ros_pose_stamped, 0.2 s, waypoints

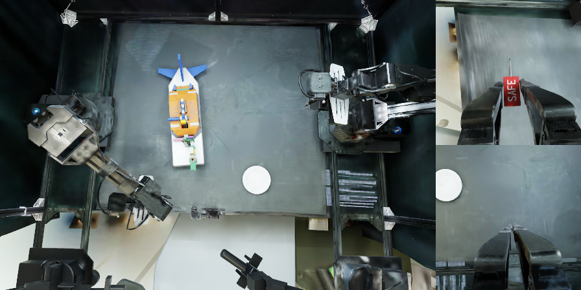R -2 -263 255, -1 48 -88, 100 0 -1, 0. L -254 268 56, 21 65 -73, 98 -10 20, 19. Camera -248 -16 963, 18 0 -98, 3 -100 0
right_pose: {position: {x: -0.0022, y: -0.2627, z: 0.2550}, orientation: {x: -0.685, y: -0.686, z: -0.172, w: 0.177}}
right_gripper: {position: 0.0000}
left_pose: {position: {x: -0.2536, y: 0.2685, z: 0.0556}, orientation: {x: -0.666, y: -0.650, z: -0.324, w: 0.169}}
left_gripper: {position: 0.0192}

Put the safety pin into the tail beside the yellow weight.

right_pose: {position: {x: -0.0019, y: -0.2627, z: 0.2552}, orientation: {x: -0.685, y: -0.686, z: -0.172, w: 0.176}}
right_gripper: {position: 0.0004}
left_pose: {position: {x: -0.2334, y: 0.2272, z: 0.0818}, orientation: {x: -0.626, y: -0.729, z: -0.274, w: 0.046}}
left_gripper: {position: 0.0000}
